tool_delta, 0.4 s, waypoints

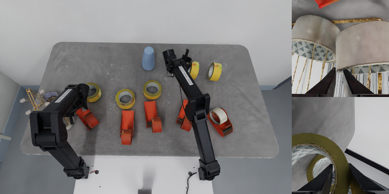R 283 794 597, 77 43 47, 18 -86 49, 20. L -440 822 282, -76 62 -19, 33 12 -94, 8. Camera 907, 1 91 42, 100 -1 0

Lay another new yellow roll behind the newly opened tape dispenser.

R477506485517512532480 L512507509498502497510
